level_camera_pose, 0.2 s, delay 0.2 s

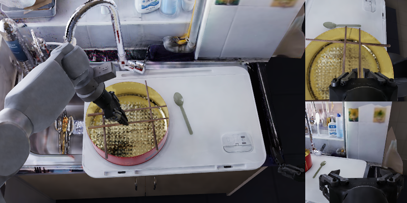R 395 936 346, -28 27 92, 95 -2 30, 102. L -82 988 435, 44 89 -13, 14 -21 -97, 15. Camera 1095, 0 89 46, 100 0 0
R599734337472527592595498530102 L479747359544589487514479403015

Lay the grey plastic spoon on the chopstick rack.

L479746359544589487513479403018
